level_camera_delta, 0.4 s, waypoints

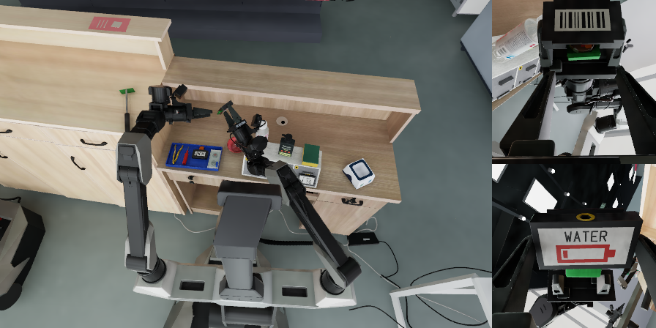R -75 729 674, -50 -55 67, -29 83 47, 76. L -142 719 648, 95 21 22, 29 -83 -47, 49. Camera 1104, -1 86 51, 100 1 0

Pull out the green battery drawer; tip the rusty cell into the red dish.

R500500500500500500459 L518506505501500501495
